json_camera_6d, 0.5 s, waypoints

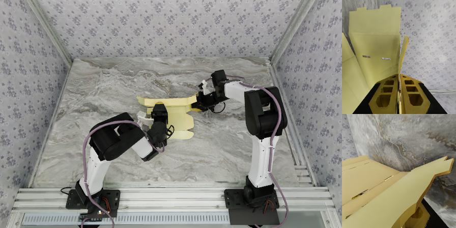R 102 -29 968, -72 32 61, 69 33 64, 1. L -49 -43 898, -3 -86 51, -1 -51 -86, 1. Camera 855, -1 -50 -86
{"right": {"position": [0.102, -0.029, 0.968], "rotation": [-0.004, -0.887, 0.462, 0.694, 0.330, 0.640], "gripper": 0.001}, "left": {"position": [-0.049, -0.043, 0.898], "rotation": [-0.999, 0.033, -0.003, -0.014, -0.509, -0.860], "gripper": 0.001}}

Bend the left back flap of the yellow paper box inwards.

{"right": {"position": [0.102, -0.012, 0.969], "rotation": [-0.024, -0.855, 0.518, 0.690, 0.361, 0.627], "gripper": 0.000}, "left": {"position": [-0.050, -0.044, 0.899], "rotation": [-1.000, 0.027, -0.013, -0.003, -0.507, -0.862], "gripper": 0.000}}
